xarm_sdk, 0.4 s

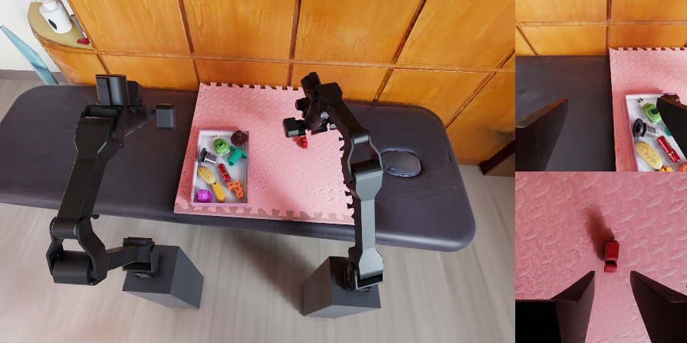R 472 -162 97, 18 4 -98, 27 -96 1, 33. L 352 308 314, 78 0 -62, 1 -100 1, 85. Camera -162 -7 926, 49 1 -87, 6 -100 2
right.set_servo_cartesian([471.7, -161.6, 97.2, 179.4, -10.5, 15.6])
right.set_gripper_position(325)
left.set_servo_cartesian([351.9, 307.9, 314.4, 179.5, -51.4, 0.9])
left.set_gripper_position(843)

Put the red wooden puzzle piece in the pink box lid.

right.set_servo_cartesian([473.1, -164.2, 95.0, 179.4, -10.3, 16.1])
right.set_gripper_position(333)
left.set_servo_cartesian([351.8, 308.0, 314.6, 179.4, -51.5, 1.0])
